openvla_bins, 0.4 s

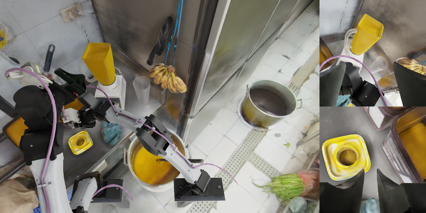R -385 95 943, -81 43 41, -32 -90 30, 22. L -298 -84 647, -7 -79 61, 87 -35 -34, 87. Camera 963, 0 -51 -86

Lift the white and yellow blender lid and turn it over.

128 128 128 128 127 128 65 128 128 128 128 128 128 255
